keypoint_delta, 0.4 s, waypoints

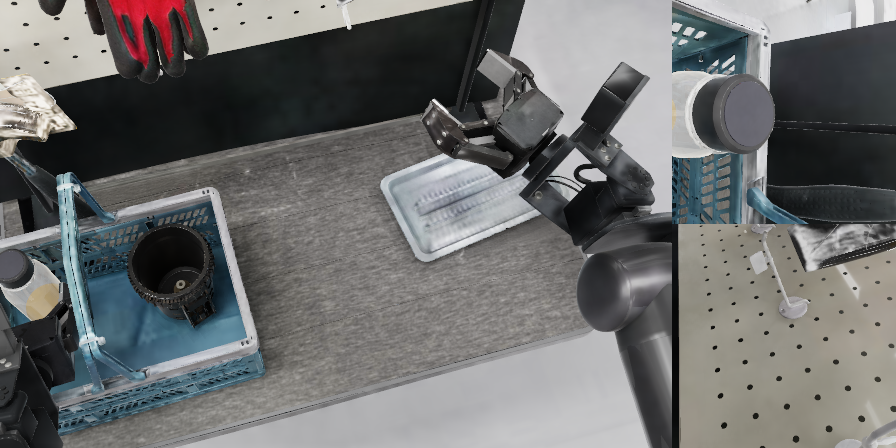R 113 633 476, -75 -14 65, 61 25 75, 107. L -339 796 282, -28 56 78, 94 1 33, 69. Camera 921, 0 90 43, 100 0 0

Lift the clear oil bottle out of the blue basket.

L497516521496501499504501502
